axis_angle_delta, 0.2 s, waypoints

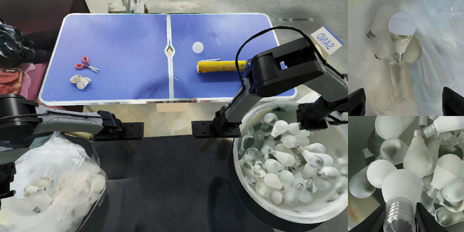R -17 -538 298, -2 -23 -97, -100 5 0, 29. L -193 608 200, -6 21 -98, 96 27 1, 73. Camera -256 1 938, 41 -4 -91, -4 -100 2

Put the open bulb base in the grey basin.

right position: -3.5 0.8 -0.8; rotation: 0.07 -0.01 -1.00 5.9; gripper: 2.4
left position: 0.0 0.0 0.1; rotation: -0.98 -0.14 0.12 0.5; gripper: 7.4
